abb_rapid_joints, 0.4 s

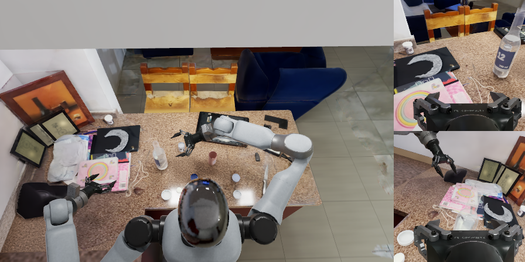R joints -140 -58 96 95 74 4 -40, 428 131 235, -12 88 -45, 94 24 22, 101. L joints 143 -53 -113 -121 -52 35 53, 296 466 173, 74 -31 -60, -38 -93 1, 102. Camera -150 23 1272, 55 -2 -84, -3 -100 0
T_ROB_R: MoveAbsJ [-140.1,-57.5,96.2,95.4,73.6,3.9,-39.9], vmax, fine, tool0;
T_ROB_R: g_MoveTo 101.5;
T_ROB_L: MoveAbsJ [143.0,-52.5,-113.3,-120.5,-51.7,34.8,52.7], vmax, fine, tool0;
T_ROB_L: g_MoveTo 101.8;

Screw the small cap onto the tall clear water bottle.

T_ROB_R: MoveAbsJ [-147.4,-58.4,94.3,95.4,77.4,9.3,-32.2], vmax, fine, tool0;
T_ROB_R: g_MoveTo 101.8;
